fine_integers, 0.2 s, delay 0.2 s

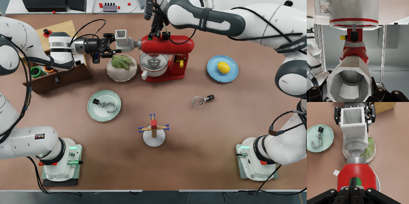R 515 37 339, 1 43 -90, 100 -4 0, 0. L 520 198 264, -2 -100 5, 100 -2 2, 73. Camera -106 22 1058, 36 1 -93, 0 -100 -1
51492,3748,33925,-20133,-19365,-4534,0,52030,19777,26393,11907,11517,-12334,7327

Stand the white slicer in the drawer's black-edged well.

51695,4353,32732,-20160,-19457,-4413,0,52002,22445,26517,11981,11747,-12411,3276
